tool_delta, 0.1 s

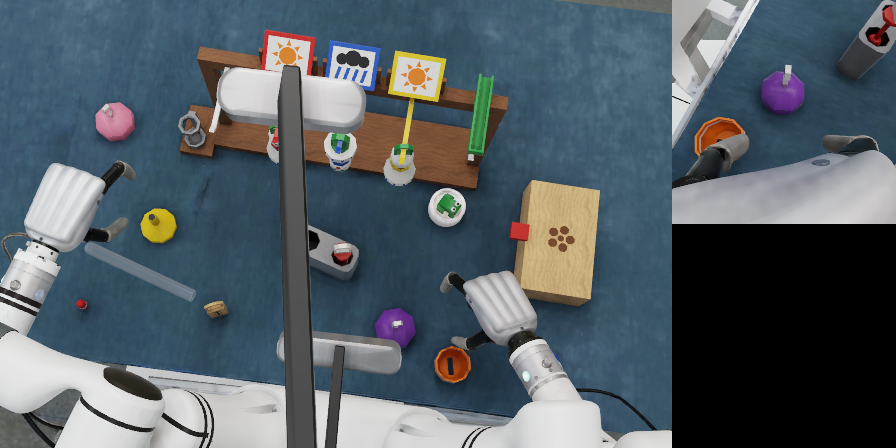R 180 1272 200, -59 81 -3, -20 -11 97, 69, tips -4 80 139, -14 139 153, -14 79 81, -30 80 71, -46 83 61. L -294 1113 335, 62 74 27, 21 -49 85, 54, tips 2 82 134, 19 131 150, 18 80 81, 34 81 71, 54 79 71. Camera 1354, 0 97 26, 100 0 0

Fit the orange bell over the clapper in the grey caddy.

R499479502505493498507t500500500i500499500 L500500500500500500506t500500500i500499500
